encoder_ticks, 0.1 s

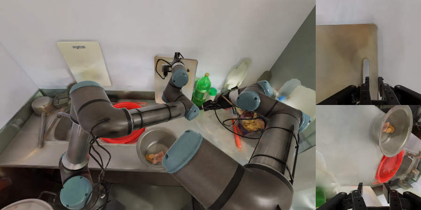R joints 48 -105 115 -82 -51 -62, 428 -289 295, 25 62 -74, -32 78 55, 46. L joints 34 -60 81 -175 -37 68, 718 -131 431, 97 0 -26, 26 1 97, 21. Camera -111 -42 928, 66 2 -75, 3 -100 1
2591,849,3358,1112,1464,1341,46,2440,1363,2971,55,1625,2827,21

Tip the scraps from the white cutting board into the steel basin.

2626,828,3321,1108,1378,1464,45,2451,1389,2950,59,1613,2828,0
